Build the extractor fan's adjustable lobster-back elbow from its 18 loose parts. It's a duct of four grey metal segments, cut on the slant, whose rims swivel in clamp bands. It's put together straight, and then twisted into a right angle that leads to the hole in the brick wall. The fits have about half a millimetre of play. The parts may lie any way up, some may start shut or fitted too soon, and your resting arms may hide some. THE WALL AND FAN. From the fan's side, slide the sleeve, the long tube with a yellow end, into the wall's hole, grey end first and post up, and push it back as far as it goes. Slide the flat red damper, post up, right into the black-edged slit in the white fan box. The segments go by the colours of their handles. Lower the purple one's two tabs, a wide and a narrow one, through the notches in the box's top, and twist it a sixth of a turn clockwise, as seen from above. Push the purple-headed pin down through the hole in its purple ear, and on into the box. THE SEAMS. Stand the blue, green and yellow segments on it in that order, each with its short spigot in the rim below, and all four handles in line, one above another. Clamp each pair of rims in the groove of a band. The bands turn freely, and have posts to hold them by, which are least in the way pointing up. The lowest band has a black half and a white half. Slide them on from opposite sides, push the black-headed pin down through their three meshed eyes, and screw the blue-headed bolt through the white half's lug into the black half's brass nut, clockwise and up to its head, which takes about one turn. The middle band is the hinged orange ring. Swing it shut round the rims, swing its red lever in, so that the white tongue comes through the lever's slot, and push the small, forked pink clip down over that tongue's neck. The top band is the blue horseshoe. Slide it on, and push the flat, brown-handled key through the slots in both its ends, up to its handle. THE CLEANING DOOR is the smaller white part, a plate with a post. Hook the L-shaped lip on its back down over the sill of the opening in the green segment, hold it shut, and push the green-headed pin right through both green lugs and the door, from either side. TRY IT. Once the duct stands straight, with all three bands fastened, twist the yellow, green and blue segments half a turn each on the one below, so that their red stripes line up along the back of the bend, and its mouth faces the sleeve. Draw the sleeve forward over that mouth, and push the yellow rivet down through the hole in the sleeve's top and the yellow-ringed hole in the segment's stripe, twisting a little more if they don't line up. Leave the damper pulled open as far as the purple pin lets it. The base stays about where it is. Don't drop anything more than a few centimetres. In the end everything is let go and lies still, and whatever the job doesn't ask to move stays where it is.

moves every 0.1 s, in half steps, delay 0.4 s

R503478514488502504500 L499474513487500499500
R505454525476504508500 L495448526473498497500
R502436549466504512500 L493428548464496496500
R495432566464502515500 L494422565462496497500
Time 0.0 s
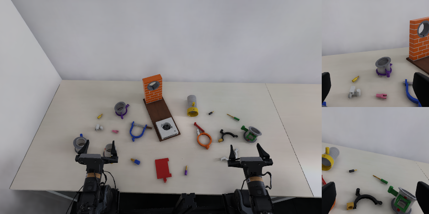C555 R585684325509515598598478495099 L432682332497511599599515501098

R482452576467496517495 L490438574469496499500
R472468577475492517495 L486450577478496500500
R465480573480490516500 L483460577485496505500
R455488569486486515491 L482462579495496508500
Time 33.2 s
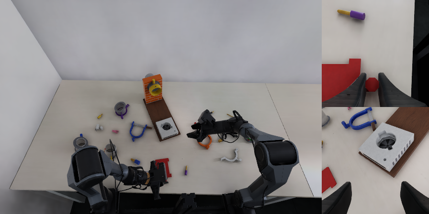C555 R533707354425563520547530583060 L503730301564577509513501401013

hold
hold
hold
L502472508496498502490
L502444518495494504490
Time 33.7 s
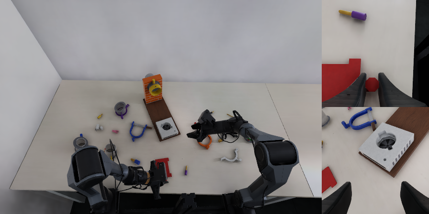C555 R533707354425563520547530583060 L503730301563577510513501401013

L503452547495486508490
L502474575497480512490
L499490590499478513490
L514494588500480507490
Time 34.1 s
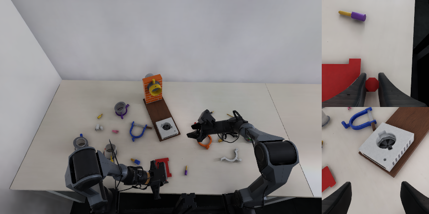C555 R533707354425563520547530583060 L504725302562578509514500401013

L530502582502482504490
L539504575502482501490
L550506559502486497490
L555508540502490494490
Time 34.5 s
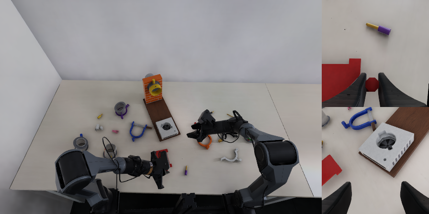C555 R533707354425563520547530583060 L505722314557581515524500403013

L554508528500494493490
L547508519500496493490
L541506514499496494490
L529502507
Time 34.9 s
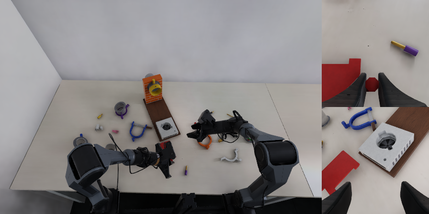C555 R533707354425563520547530583060 L513723324557580520531501405013

L522500510
L515502514500500496490
L512502518
L511502519
